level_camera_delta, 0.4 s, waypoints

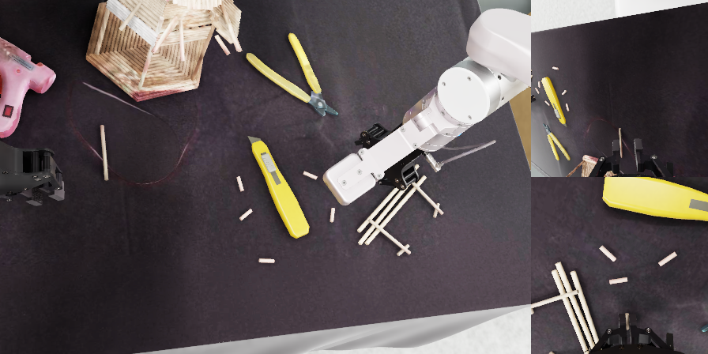R 388 701 333, 0 100 0, -61 0 79, 4. L -17 621 226, 57 82 8, -81 57 -11, 17. Camera 709, 30 87 38, 95 -32 0

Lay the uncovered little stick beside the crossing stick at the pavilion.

R496491498500500500496 L500500500500500500501
